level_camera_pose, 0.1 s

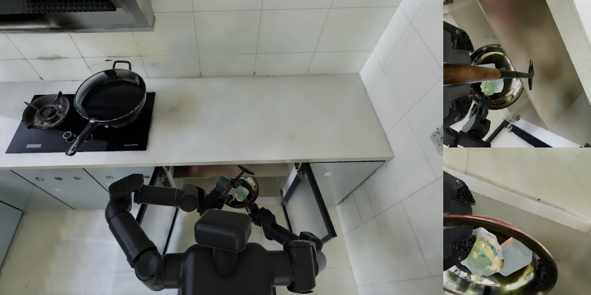R 127 1546 525, -26 78 56, -36 -62 69, 15. L -6 1214 471, 26 80 53, 86 6 -51, 27. Camera 1116, -1 85 52, 100 2 0
R532887381474578556464438569015 L499803368526580553586506449027

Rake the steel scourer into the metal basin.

R533888374469578554458438566000 L497802367530579554580510440000
